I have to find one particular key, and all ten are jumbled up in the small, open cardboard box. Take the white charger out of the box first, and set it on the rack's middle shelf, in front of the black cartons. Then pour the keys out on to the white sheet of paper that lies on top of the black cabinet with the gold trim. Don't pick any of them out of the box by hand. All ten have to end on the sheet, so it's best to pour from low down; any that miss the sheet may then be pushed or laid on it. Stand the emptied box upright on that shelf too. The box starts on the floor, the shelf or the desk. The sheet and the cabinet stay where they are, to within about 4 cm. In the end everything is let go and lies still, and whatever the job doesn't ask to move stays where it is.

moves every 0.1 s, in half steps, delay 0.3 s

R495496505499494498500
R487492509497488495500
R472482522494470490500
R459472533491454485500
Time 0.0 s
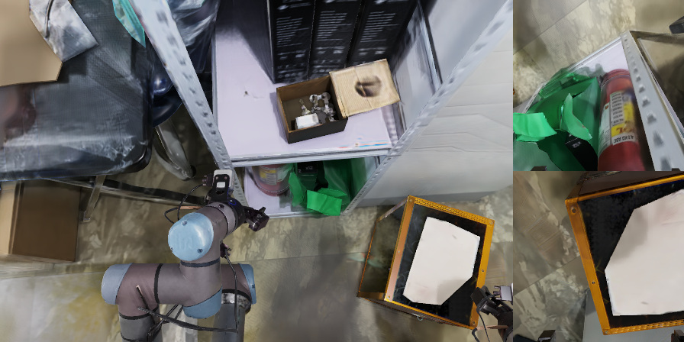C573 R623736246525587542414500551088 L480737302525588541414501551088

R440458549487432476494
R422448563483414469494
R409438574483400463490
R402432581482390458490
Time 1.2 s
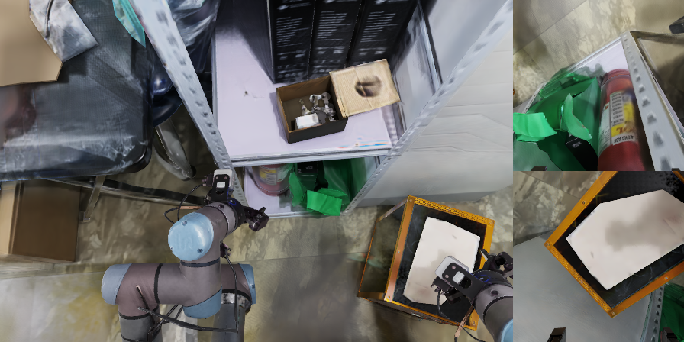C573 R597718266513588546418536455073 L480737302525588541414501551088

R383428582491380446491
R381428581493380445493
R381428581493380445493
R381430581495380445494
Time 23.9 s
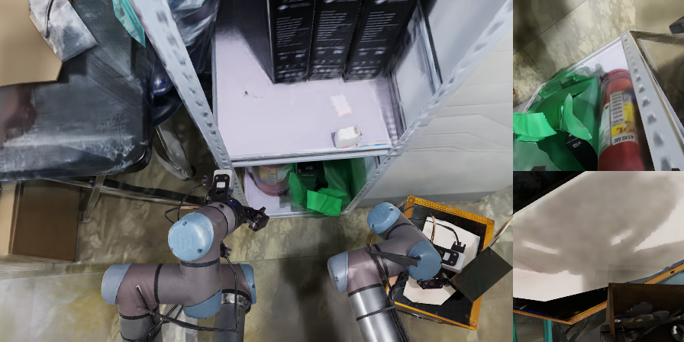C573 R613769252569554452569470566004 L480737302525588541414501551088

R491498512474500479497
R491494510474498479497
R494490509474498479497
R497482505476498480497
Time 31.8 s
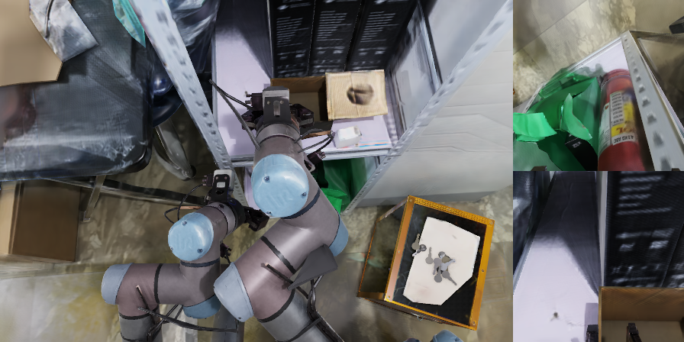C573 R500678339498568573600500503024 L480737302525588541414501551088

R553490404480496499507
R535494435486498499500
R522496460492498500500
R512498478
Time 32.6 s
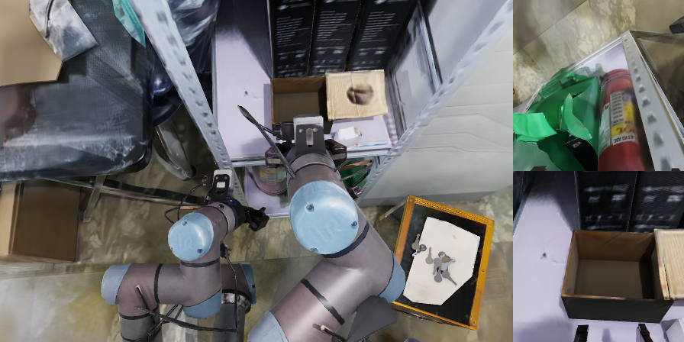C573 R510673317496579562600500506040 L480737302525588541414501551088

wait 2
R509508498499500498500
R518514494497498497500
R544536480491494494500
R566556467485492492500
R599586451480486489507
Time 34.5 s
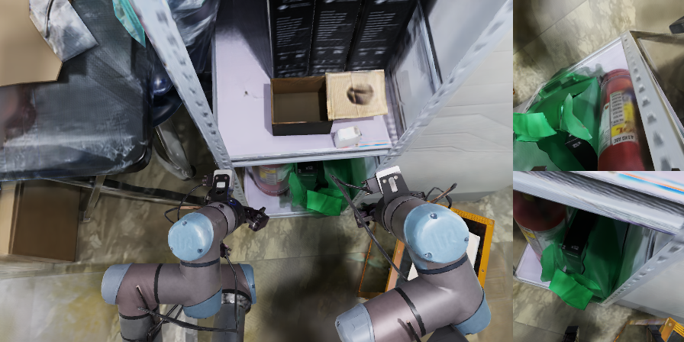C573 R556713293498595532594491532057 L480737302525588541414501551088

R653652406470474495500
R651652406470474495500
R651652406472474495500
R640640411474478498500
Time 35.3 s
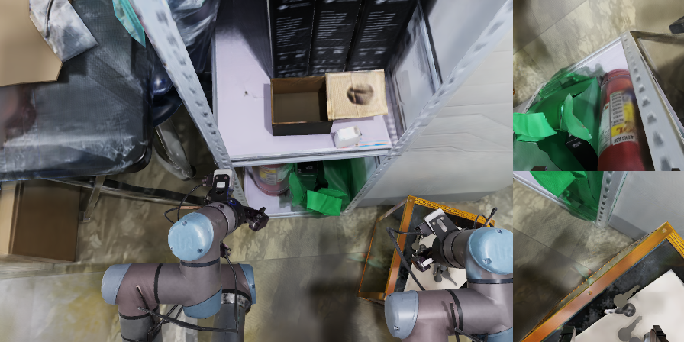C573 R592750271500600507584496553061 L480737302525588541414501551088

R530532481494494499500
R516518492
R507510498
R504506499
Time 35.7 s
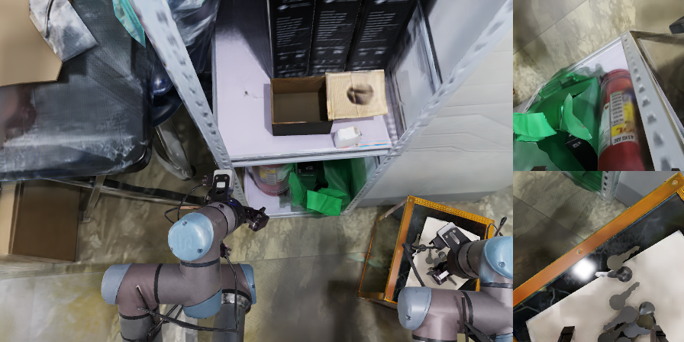C573 R602760265500600501581500558061 L480737302525588541414501551088

hold
hold
hold
hold
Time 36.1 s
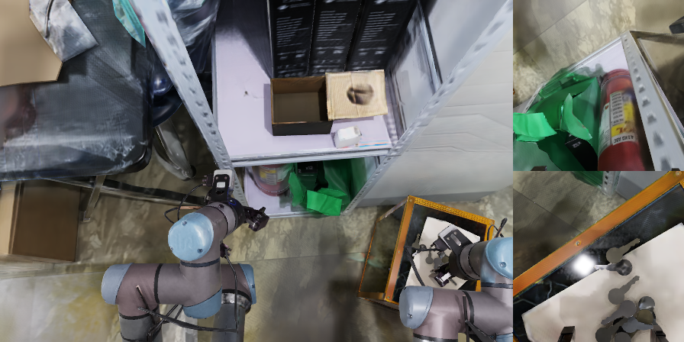C573 R604761264500600500581500559061 L480737302525588541414501551088

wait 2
R494508507
R491516512
R480538530
R472560545
R465578557
R459590564
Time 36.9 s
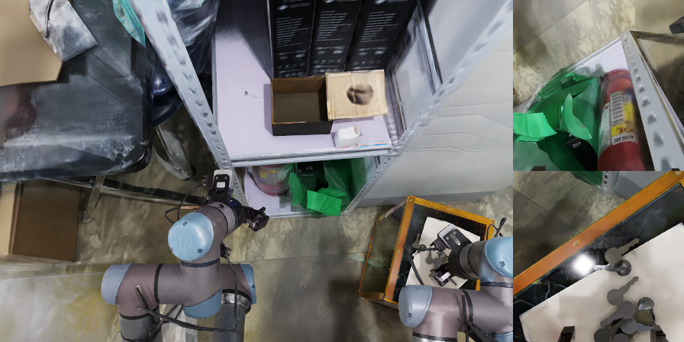C573 R604762264500600500581500559061 L480737302525588541414501551088

R462592561
R466590553
R474580537
R484568525
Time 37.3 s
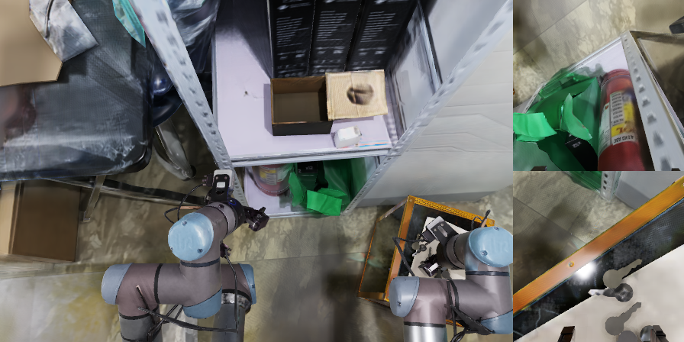C573 R600771271500600500581500559061 L480737302525588541414501551088

R490554514
R494542507
R497528503
R498520501
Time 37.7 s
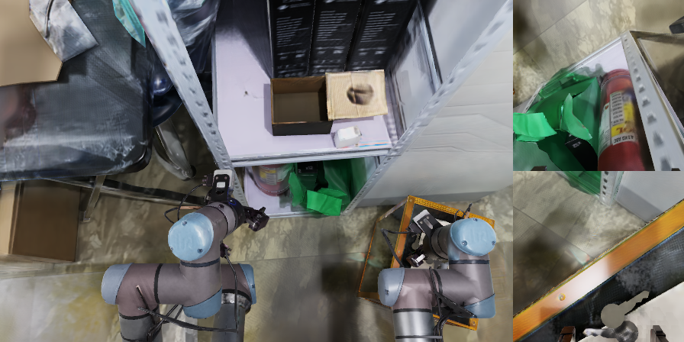C573 R597781276500600500581500559061 L480737302525588541414501551088

R498512500500502500474
R498506500500502500474
R498504500500502500474
hold
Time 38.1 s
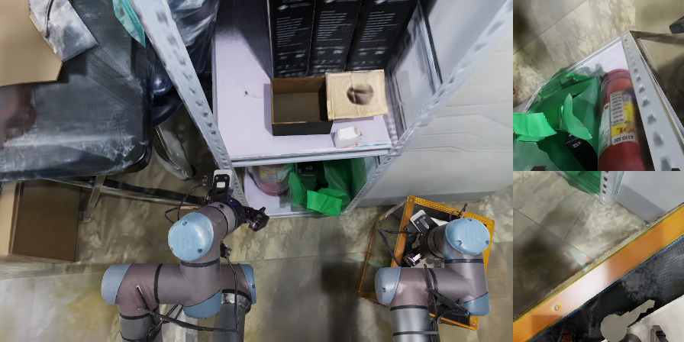C573 R597785276500600500581500559061 L480737302525588541414501551088

R497500495498500501481
R503496497498500501487
R503496497498500501487
R503496497498500501487
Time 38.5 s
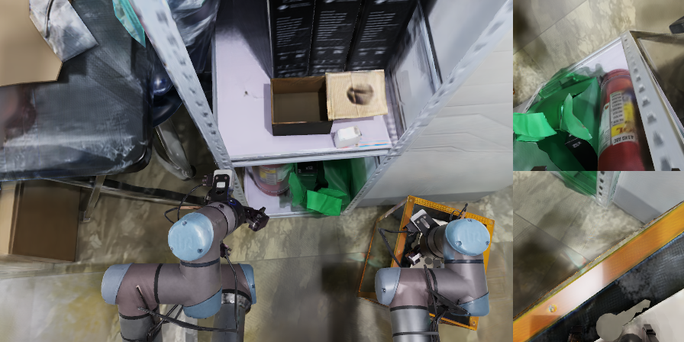C573 R597784277501600501581499559048 L480737302525588541414501551088

hold
hold
hold
hold
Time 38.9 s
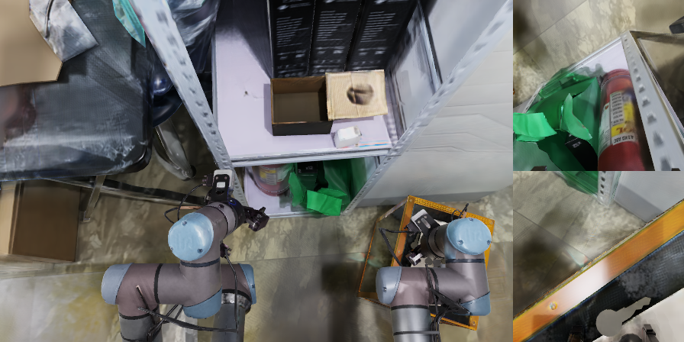C573 R597784277500600500581500559048 L480737302525588541414501551088

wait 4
R502500500
R502498500
R508492502
R512486503
R517478504
R523472506
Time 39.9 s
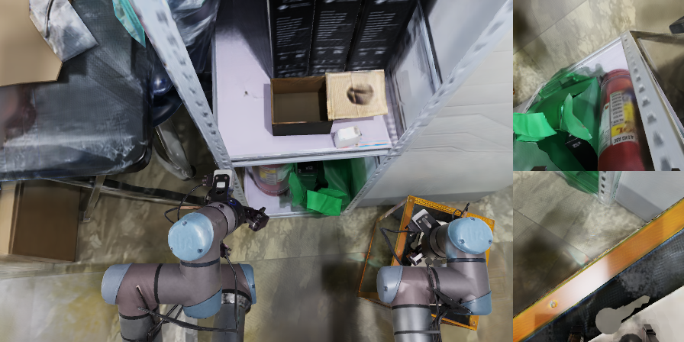C573 R598784276500600500581500559048 L480737302525588541414501551088

R521474507
R519476507
R513484505
R510490502
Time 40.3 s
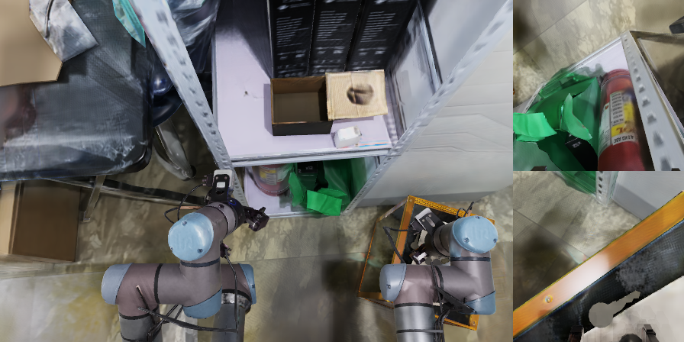C573 R599781277500600500581500559048 L480737302525588541414501551088

R506494501
hold
hold
hold
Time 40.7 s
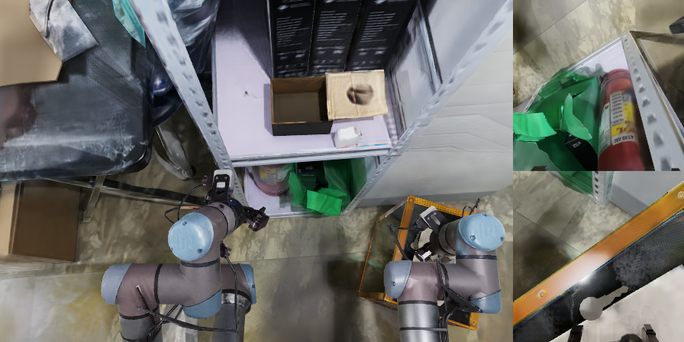C573 R601779278500600500581500559048 L480737302525588541414501551088

hold
R509502504
R518502509
R540502522
R562502534
R571506538
R574510541
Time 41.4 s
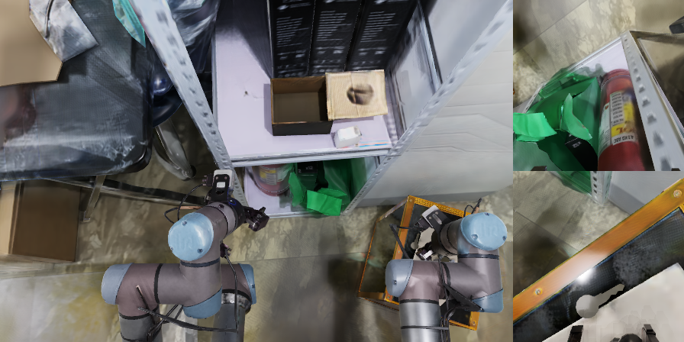C573 R603779278500600499581500559048 L480737302525588541414501551088

R560518532
R544526523
R525526515
R515524508
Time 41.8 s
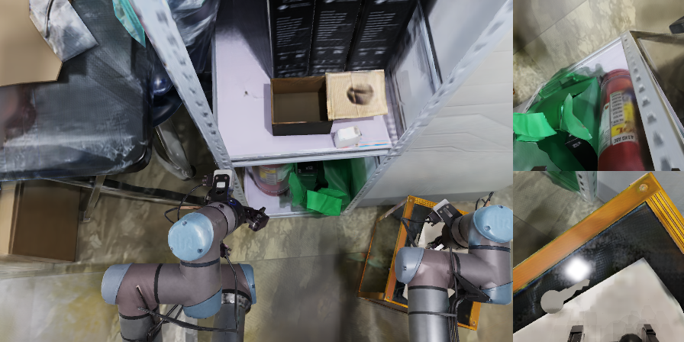C573 R610779282500600499581500559048 L480737302525588541414501551088

R507518504502500500514
R502514500500500500509
R500510500500500500509
R500506500500500500509
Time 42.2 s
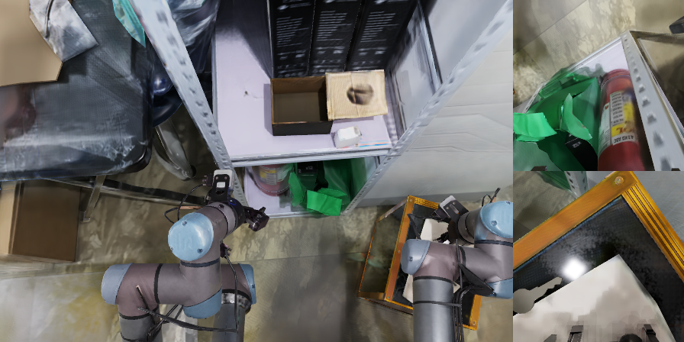C573 R614782285500600500581500559048 L480737302525588541414501551088

R500498500500500500508
R500492500
R494480499500494500500
R488470497500490500500
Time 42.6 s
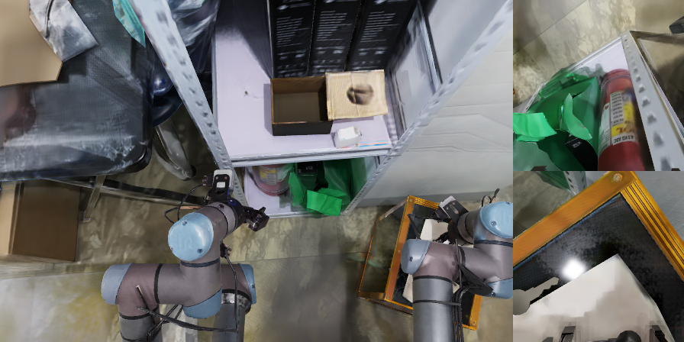C573 R615783285500600500581500559058 L480737302525588541414501551088

R473470493500474500500
R457474491500460500500
R443482488500446500500
R431490487500438500500
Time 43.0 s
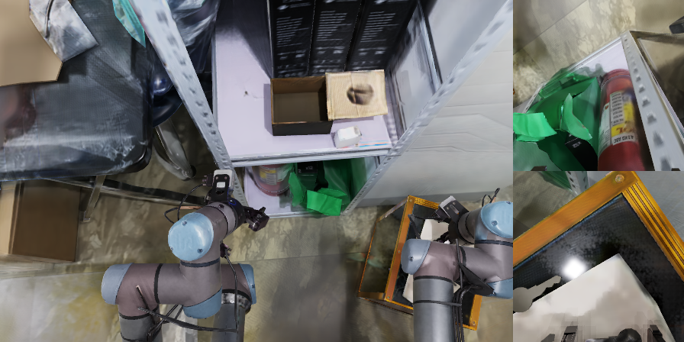C573 R614782284500600500580500560057 L480737302525588541414501551088

R428498484500432500500
R426500484500432500500
R435502486500440500500
R448502487500452500500
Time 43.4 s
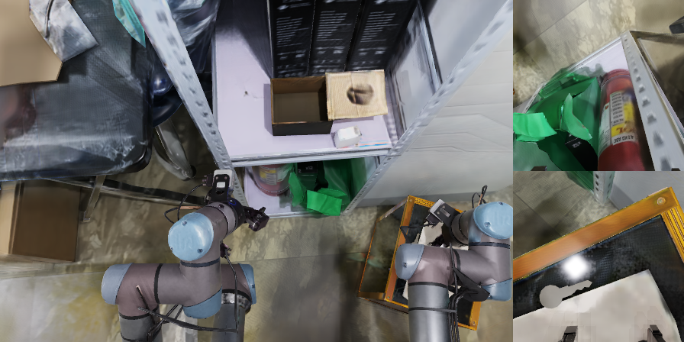C573 R608779283500600500567500575057 L480737302525588541414501551088

R463502491500468500500
R477500494500480500500
R486500497500490500500
R492500498
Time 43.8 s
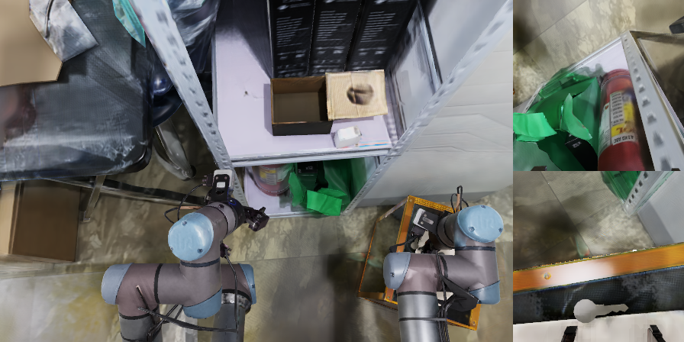C573 R601779282500600500546500589057 L480737302525588541414501551088

R497500497
hold
hold
hold
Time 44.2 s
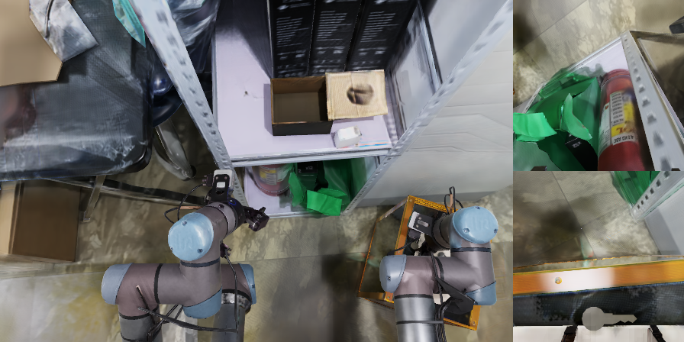C573 R599779281500600500540500591057 L480737302525588541414501551088

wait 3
R495502503
R491506504
R482512508
R475518510
R475524510
R477528511
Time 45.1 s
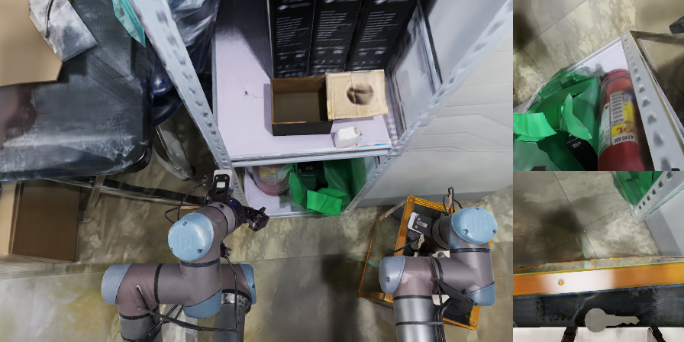C573 R598780281500600500540500592057 L480737302525588541414501551088

R484528508
R490528506
R495522503
R498518501
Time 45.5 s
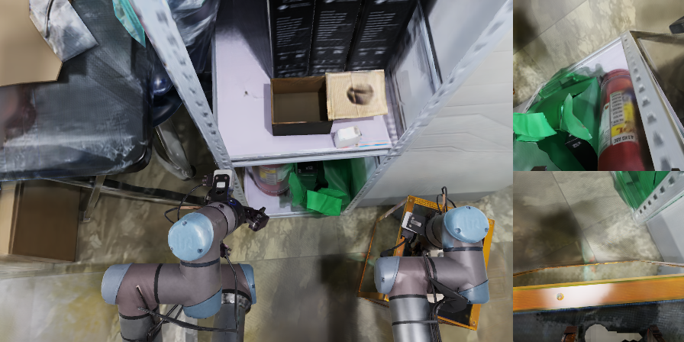C573 R595782282500600500540500592057 L480737302525588541414501551088

R500512502500500500479
R500508502500500500479
R500504502500500500479
hold
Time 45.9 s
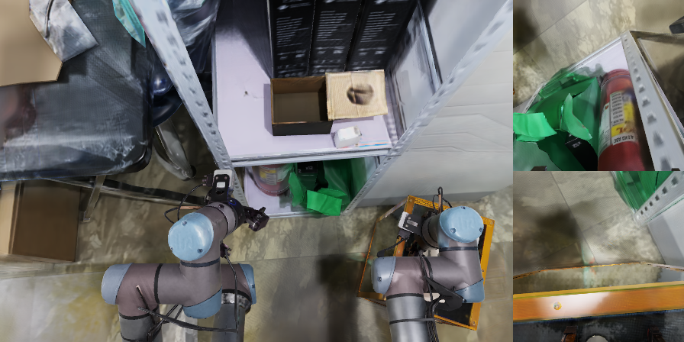C573 R594785282500600500540500592057 L480737302525588541414501551088

R500500500500500500486
R500500500500500500488
R500500500500500500488
R500500500500500500488
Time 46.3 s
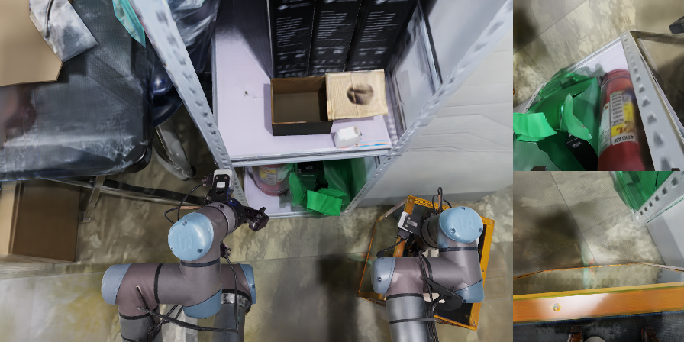C573 R594785283500600500540500592048 L480737302525588541414501551088

R500496500
R500492500
R501484496
R500474492
R502468476
R502466457
R503472431
R504480410
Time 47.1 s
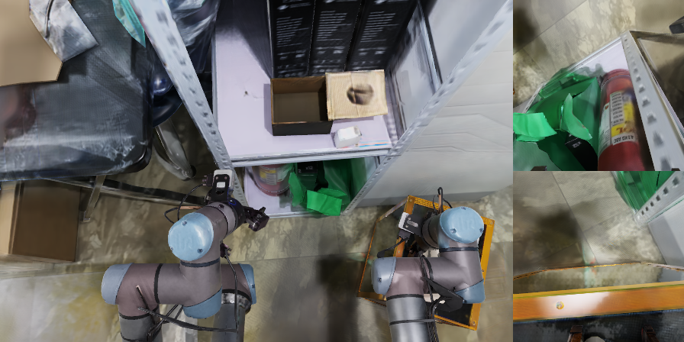C573 R594784282500600500540500592048 L480737302525588541414501551088

R504490392
R507496382
R506502386
R507506390
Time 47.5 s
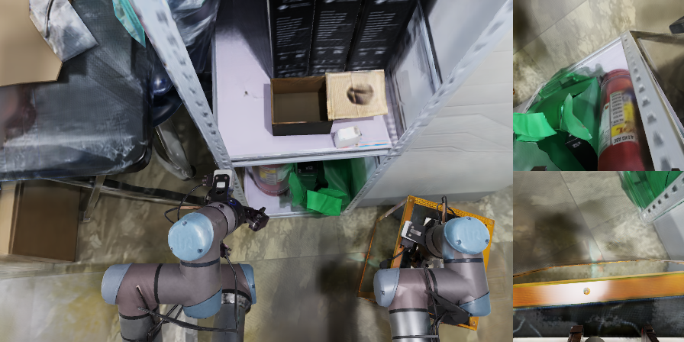C573 R594780275500600500540500592048 L480737302525588541414501551088

R504514417
R503522439
R503522462
R501520478
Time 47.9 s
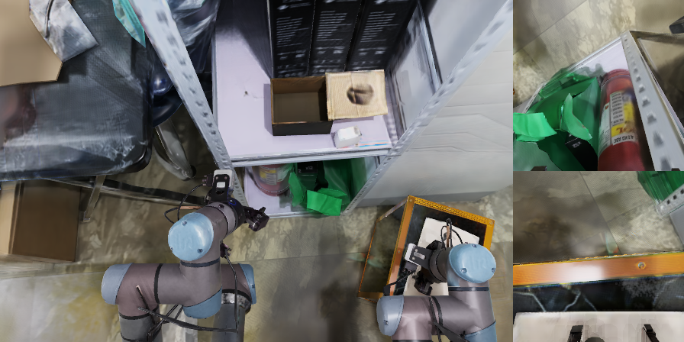C573 R595780261500600500540500592048 L480737302525588541414501551088

R502516490500500500514
R501510496500500500510
R500506498500500500510
R500504498500500500510
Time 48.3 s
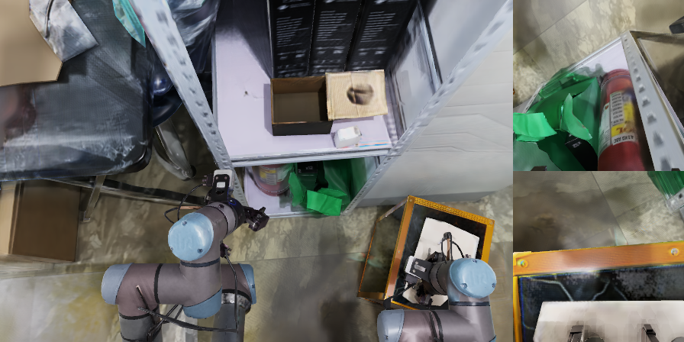C573 R595783255500600500540500592048 L480737302525588541414501551088

R502502500500500500509
hold
hold
hold
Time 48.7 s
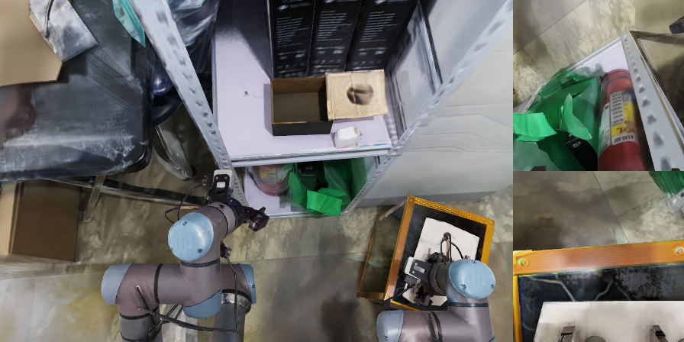C573 R595784255500600500540500592059 L480737302525588541414501551088

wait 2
R500492500
R500484500
R504462501
R508444500
R529416501500500500506
R547396503500500500506
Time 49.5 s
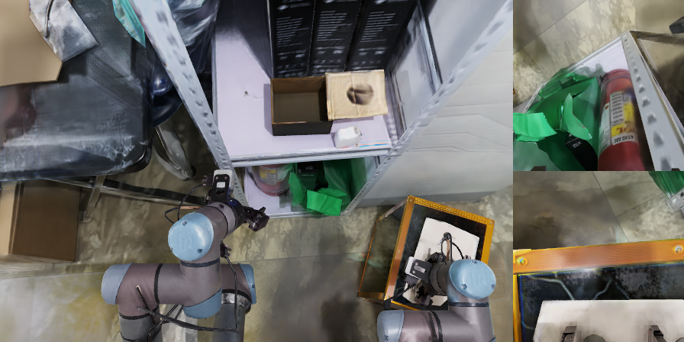C573 R595783255500600500540500592058 L480737302525588541414501551088

R573378504500500500513
R595368507500500500513
R612360507500500500518
R624358508500500500515
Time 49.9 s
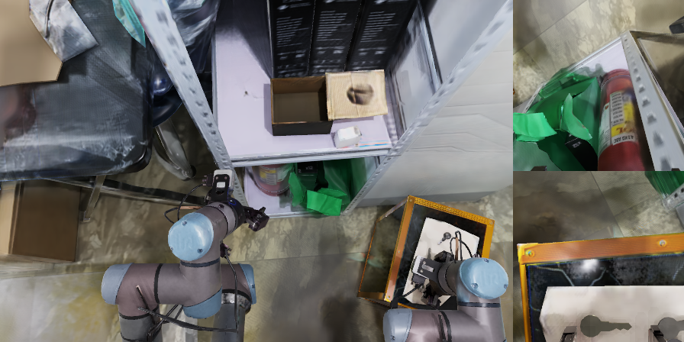C573 R598774255500600500540500592060 L480737302525588541414501551088

R620364507500500500518
R616372506500500500514
R594398505500500500512
R573420504500500500508
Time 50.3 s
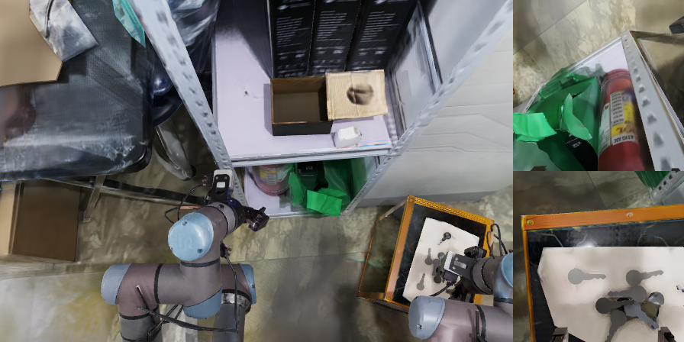C573 R611758257500600500540500592073 L480737302525588541414501551088

R547448501500500500505
R529468501
R515482500
R506492500
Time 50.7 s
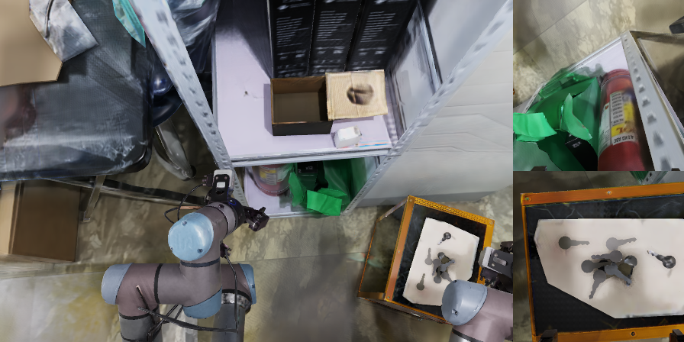C573 R623745257500600500540500592086 L480737302525588541414501551088

R502496499
hold
hold
hold
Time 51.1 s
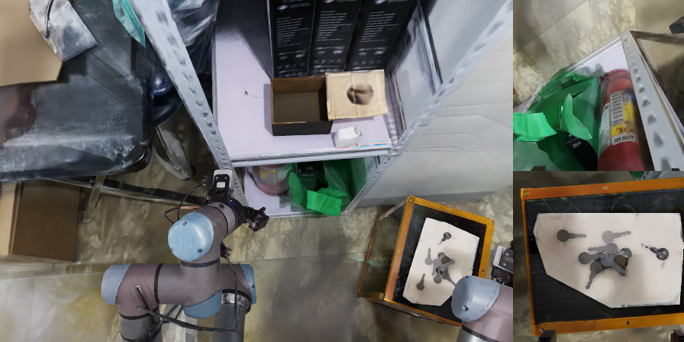C573 R625742258500600500540500592087 L480737302525588541414501551088

hold
hold
hold
hold
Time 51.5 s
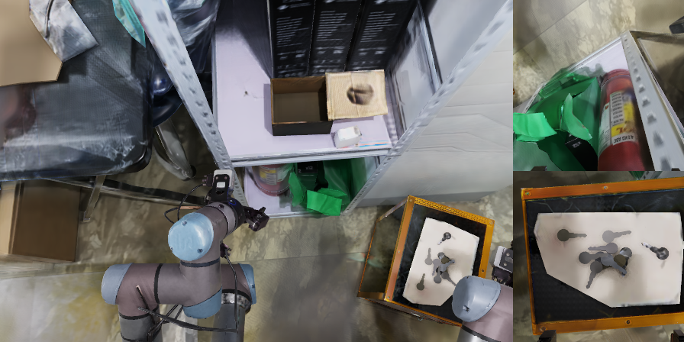C573 R625742257500600500540500592087 L480737302525588541414501551088

hold
hold
hold
hold
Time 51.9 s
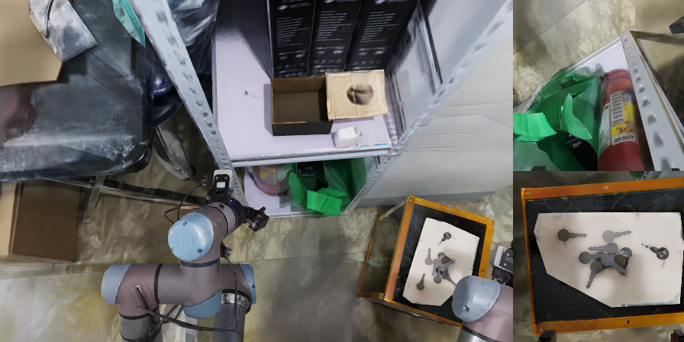C573 R625742257500600500540500592087 L480737302525588541414501551088

hold
hold
hold
hold
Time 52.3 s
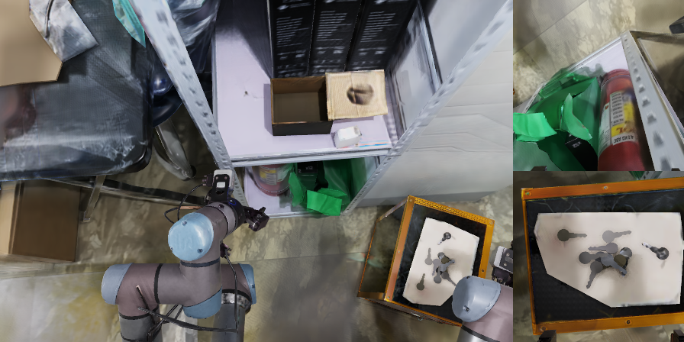C573 R625742257500600500540500592087 L480737302525588541414501551088

done
